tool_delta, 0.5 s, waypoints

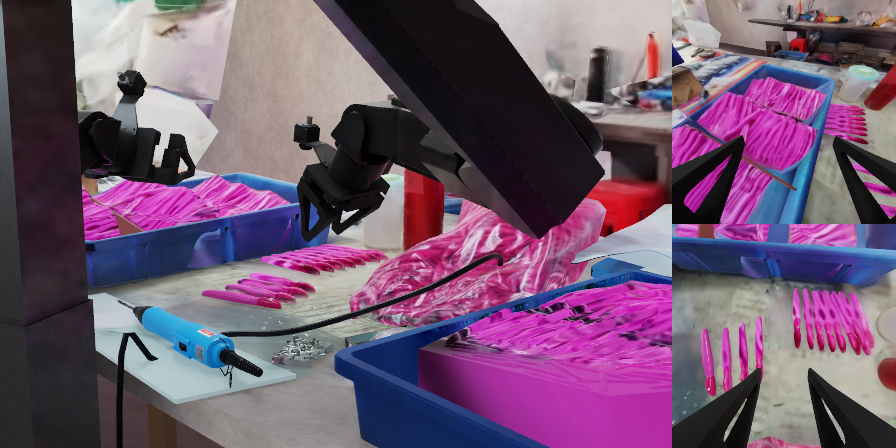R -17 266 1225, -37 84 39, 71 -2 71, 52. L -245 194 1294, 39 36 84, 91 0 -42, 99. Camera 342, 0 21 98, 100 0 0

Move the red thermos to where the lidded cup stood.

R492639380463547538544
